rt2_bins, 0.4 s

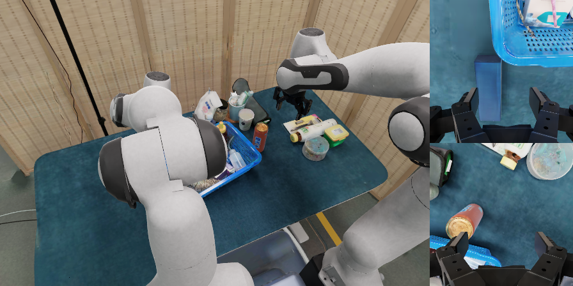R 514 -257 262, 0 1 -100, -86 -51 0, 75. L 590 260 165, 0 21 -98, -97 -23 -5, 57. Camera -138 252 1035, 60 -20 -77, -32 -95 0

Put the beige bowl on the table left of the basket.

0 124 122 131 128 128 128 31 122 80 129 140 128 129 85
